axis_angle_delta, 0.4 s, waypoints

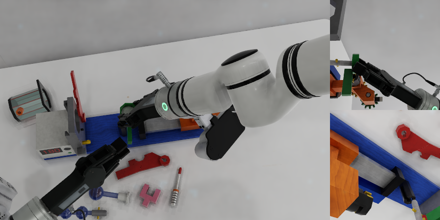R 445 71 136, 36 47 -80, -66 74 13, 36. L 330 95 235, 55 -83 5, -2 5 100, 20. Camera 110 55 785, 45 -7 -89, -15 -99 0

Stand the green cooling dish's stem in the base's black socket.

right position: 0.8 1.6 -0.2; rotation: -0.91 -0.16 0.39 5.7; gripper: 0.0
left position: 0.0 0.0 0.0; gripper: 2.2
